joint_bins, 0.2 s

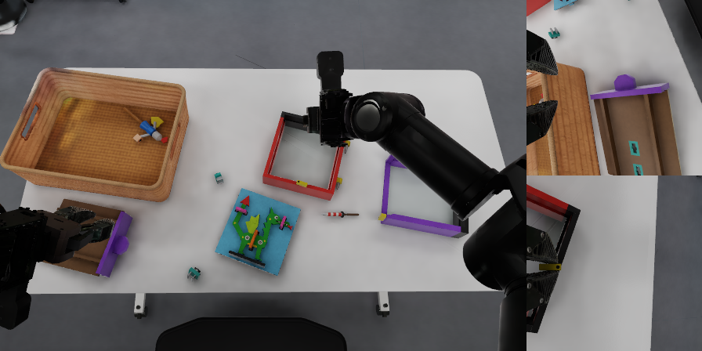R joints -69 -27 77 -65 -106 39 -45, 630 -140 70, 50 1 -87, 6 -100 2, 8. L joints -61 97 -76 -138 -77 -38 -29, 347 297 161, 47 -16 -87, 34 94 0, 31. Camera 146 -6 872, 39 -1 -92, 2 -100 2

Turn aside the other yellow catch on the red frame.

136 135 119 128 115 111 97 0 128 128 128 128 128 128 128 83
